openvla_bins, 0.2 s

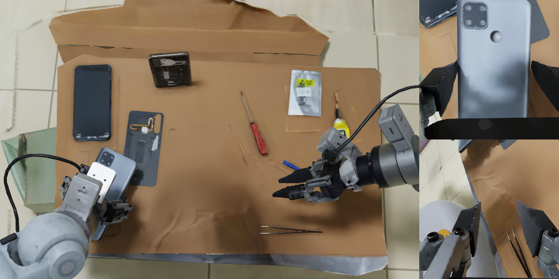R 125 83 1108, -82 23 53, 35 -54 77, 36. L -195 88 1193, 8 -22 97, 91 42 2, 74. Camera 1224, 0 -30 -95

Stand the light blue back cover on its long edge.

127 128 128 128 127 129 99 141 126 123 142 128 151 159
